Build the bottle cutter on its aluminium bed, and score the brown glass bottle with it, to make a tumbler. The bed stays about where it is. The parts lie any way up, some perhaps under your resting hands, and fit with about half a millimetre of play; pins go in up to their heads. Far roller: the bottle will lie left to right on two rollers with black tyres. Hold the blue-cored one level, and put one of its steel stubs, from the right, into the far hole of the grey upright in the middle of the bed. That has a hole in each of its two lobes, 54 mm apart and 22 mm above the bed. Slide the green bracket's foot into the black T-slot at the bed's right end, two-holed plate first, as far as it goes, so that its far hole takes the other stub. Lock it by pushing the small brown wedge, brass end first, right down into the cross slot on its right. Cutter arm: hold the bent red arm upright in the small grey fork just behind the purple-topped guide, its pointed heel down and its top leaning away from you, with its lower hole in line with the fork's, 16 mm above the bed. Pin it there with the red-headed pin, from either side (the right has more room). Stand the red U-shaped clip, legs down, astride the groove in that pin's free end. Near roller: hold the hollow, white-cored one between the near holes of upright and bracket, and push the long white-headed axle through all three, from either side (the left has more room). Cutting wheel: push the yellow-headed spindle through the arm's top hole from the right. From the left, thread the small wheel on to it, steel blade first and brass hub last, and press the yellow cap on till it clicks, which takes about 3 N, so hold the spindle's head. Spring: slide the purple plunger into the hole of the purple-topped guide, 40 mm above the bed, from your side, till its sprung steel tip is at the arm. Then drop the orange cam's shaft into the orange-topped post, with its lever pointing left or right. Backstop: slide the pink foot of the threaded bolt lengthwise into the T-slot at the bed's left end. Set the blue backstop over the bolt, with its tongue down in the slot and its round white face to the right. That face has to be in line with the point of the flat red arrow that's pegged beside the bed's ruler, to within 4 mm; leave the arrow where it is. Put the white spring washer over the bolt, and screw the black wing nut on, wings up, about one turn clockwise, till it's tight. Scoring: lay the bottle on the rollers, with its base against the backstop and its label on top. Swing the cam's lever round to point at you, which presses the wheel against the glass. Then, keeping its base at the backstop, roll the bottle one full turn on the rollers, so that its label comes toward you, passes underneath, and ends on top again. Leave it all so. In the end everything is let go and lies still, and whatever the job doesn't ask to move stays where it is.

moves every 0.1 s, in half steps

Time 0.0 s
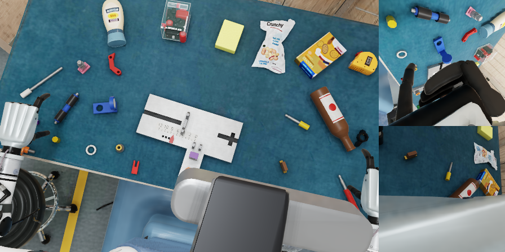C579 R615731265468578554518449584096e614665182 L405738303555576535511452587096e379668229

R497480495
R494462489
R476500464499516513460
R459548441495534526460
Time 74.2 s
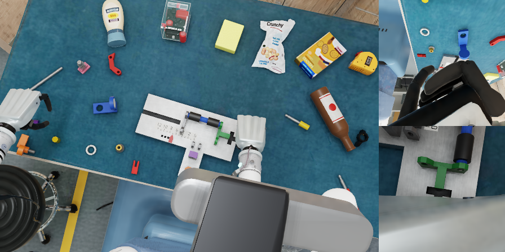C579 R543768294465594503514502599027e584688236 L409733301557582494509501600026e380638222

R500496492496500501490
R501496494
R500496500
hold
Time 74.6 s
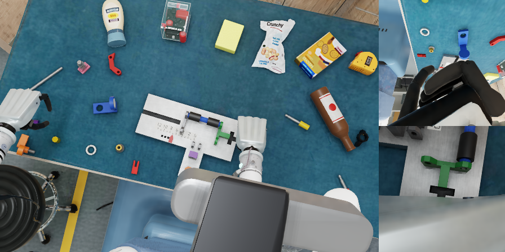C579 R544768293464593502514504599027e585687236 L409733301557582494509501600026e380638222

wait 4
R500502500
R500506500
R500510500
R500512498
R499512496
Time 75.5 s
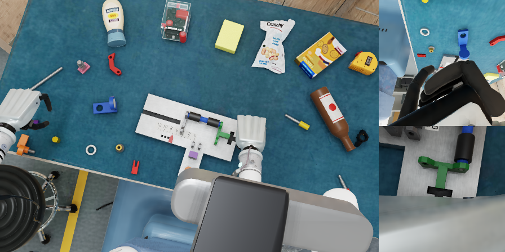C579 R543768294465594503514502599027e584687236 L409733301557582494509501600026e380638222

R501516494
R500500500500500500490
R500500500
hold
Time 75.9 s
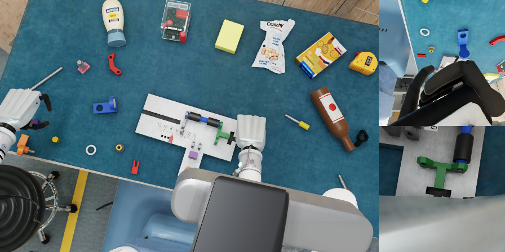C579 R543768294465593503514502599027e584687236 L409733301557582494509501600026e380638222

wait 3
R500500500
R500496500
R499496494
R496496489
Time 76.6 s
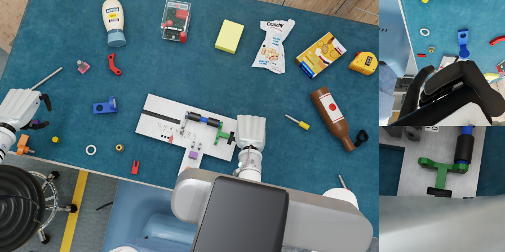C579 R543768293465593503514502599027e584687236 L409733301557582494509501600026e380638222

R496498491
R497500495
hold
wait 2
R500504498
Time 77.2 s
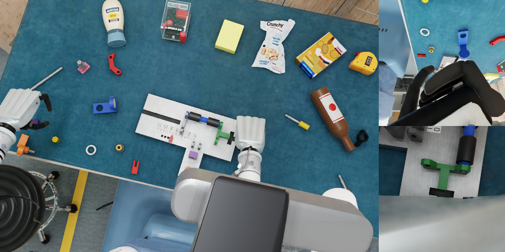C579 R543767293465593503514502599027e584687236 L409733301557582494509501600026e380638222

R500508498
R500510500
R500510500
R500512498
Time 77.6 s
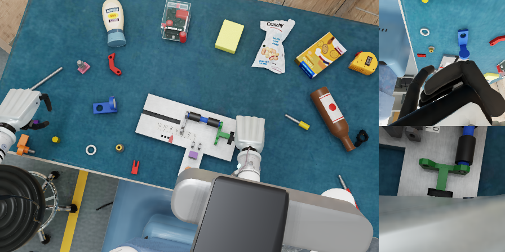C579 R543768293465594504514501599027e583688236 L409733301557582494509501600026e380638222

R500500500
R500500500500500500490
hold
hold
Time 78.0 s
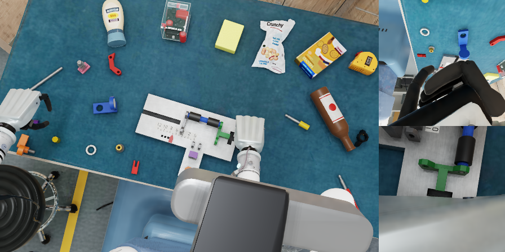C579 R542768293465594504514501599027e583688236 L409733301557582494509501600026e380638222

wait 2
R502498500
R502496500
R505496495498500500490
R509496492496502501490
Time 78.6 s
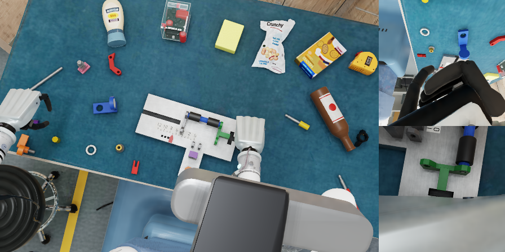C579 R543768293464593503514502599027e584688236 L409733301557582494509501600026e380638222

R509496494
R504496499
R502496502
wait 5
R500504500
R500508500
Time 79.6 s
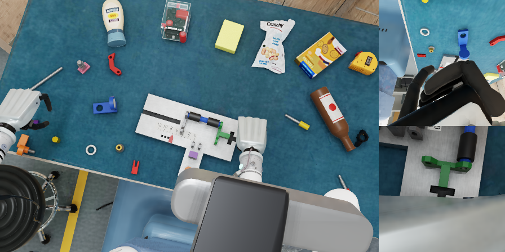C579 R544768292465593503515503599027e585687236 L409733301557582494509501600026e380638222

R500510500
R498510498
R498510498
R498512498
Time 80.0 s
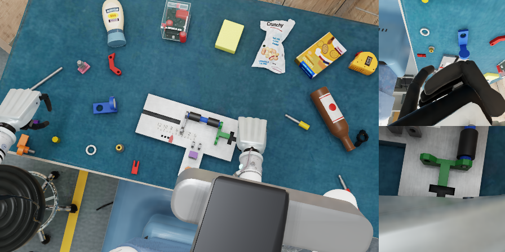C579 R544769292465594503515503599027e584688236 L409733301557582494509501600026e380638222

R498508498
R496504499
R496502499
R496502499
R496502499
R496502499
R496502499
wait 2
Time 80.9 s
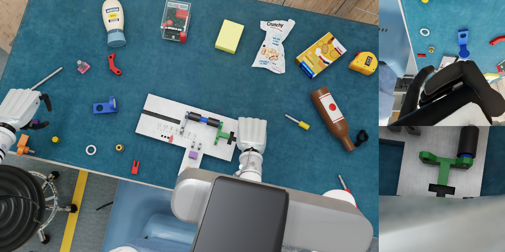C579 R544770292465594503515503599027e584689235 L409733301557582494509501600026e380638222

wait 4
R498504498
R498508498
R496510499
R496510499
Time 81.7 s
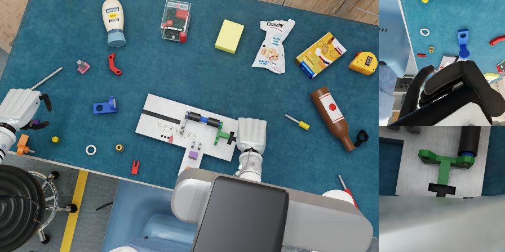C579 R544771292465594503515503599027e584690235 L409733301557582494509501600026e380638222

R496510501
R496512501
R496510499
R495512497
